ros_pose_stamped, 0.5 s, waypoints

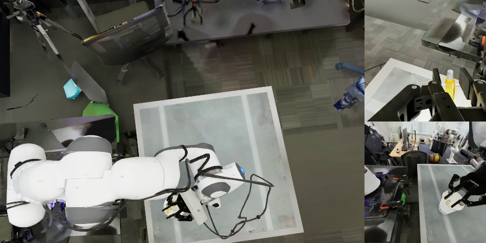R 415 -170 135, -81 -37 -46, -41 91 0, 30. Camera 496 -25 1256, 2 18 -98, 99 -12 0
pose: {position: {x: 0.4148, y: -0.1699, z: 0.1353}, orientation: {x: 0.180, y: -0.834, z: 0.111, w: 0.509}}
gripper: {position: 0.0301}

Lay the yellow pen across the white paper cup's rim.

pose: {position: {x: 0.4138, y: -0.1691, z: 0.1349}, orientation: {x: 0.177, y: -0.836, z: 0.110, w: 0.508}}
gripper: {position: 0.0000}
